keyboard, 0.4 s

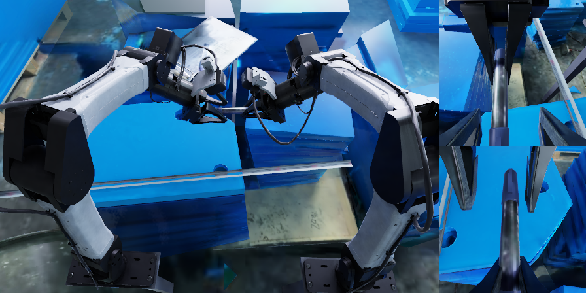R 56 561 423, -80 60 0, 1 1 100, 13. L -4 541 415, 82 57 -4, -3 -3 -100, 51. Camera 888, -1 87 50, 100 2 0

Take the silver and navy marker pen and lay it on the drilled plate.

R> f1 s1 x13 L> r1 z3
